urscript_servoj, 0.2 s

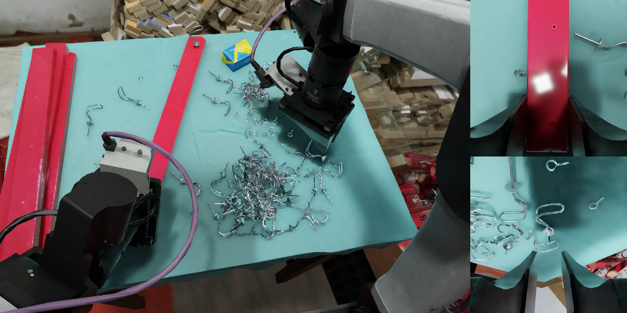R joints 3 109 79 -65 2 -38, 300 -245 54, -8 -4 -100, 66 -75 -2, 24. L joints -39 69 17 12 -15 -12, 242 78 23, 73 -27 -62, -35 -94 0, 39. Camera 51 -3 549, 43 -14 -89, -17 -98 7
servoj([0.0499, 1.8971, 1.3741, -1.1275, 0.0377, -0.6694]) # right
rq_move(185) # right
servoj([-0.6865, 1.2064, 0.2931, 0.2104, -0.2579, -0.2090]) # left
rq_move(142) # left

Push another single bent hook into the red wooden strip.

servoj([0.0520, 1.8964, 1.3455, -1.1347, 0.0807, -0.6982]) # right
rq_move(184) # right
rq_move(155) # left
